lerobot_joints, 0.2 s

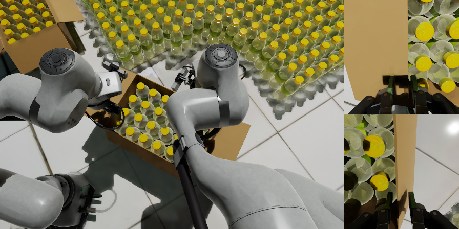R joints -23 -40 63 -150 42 121 -54, 304 -137 182, 0 -1 -100, 90 -44 0, 32. L joints -16 -35 -18 -161 -13 128 5, 282 198 203, 1 0 -100, -45 -89 0, 31. Camera 57 -47 925, 28 3 -96, 2 -100 -3
{"right_j1.pos": -23.5, "right_j2.pos": -40.5, "right_j3.pos": 63.2, "right_j4.pos": -150.5, "right_j5.pos": 41.9, "right_j6.pos": 120.9, "right_j7.pos": -54.2, "right_grip.pos": 35, "left_j1.pos": -16.4, "left_j2.pos": -35.1, "left_j3.pos": -18.2, "left_j4.pos": -161.4, "left_j5.pos": -12.8, "left_j6.pos": 127.9, "left_j7.pos": 5.1, "left_grip.pos": 34}

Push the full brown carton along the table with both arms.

{"right_j1.pos": -24.2, "right_j2.pos": -39.4, "right_j3.pos": 64.0, "right_j4.pos": -150.4, "right_j5.pos": 42.5, "right_j6.pos": 122.1, "right_j7.pos": -53.9, "right_grip.pos": 36, "left_j1.pos": -16.2, "left_j2.pos": -31.5, "left_j3.pos": -18.9, "left_j4.pos": -162.2, "left_j5.pos": -13.1, "left_j6.pos": 131.4, "left_j7.pos": 5.1, "left_grip.pos": 35}
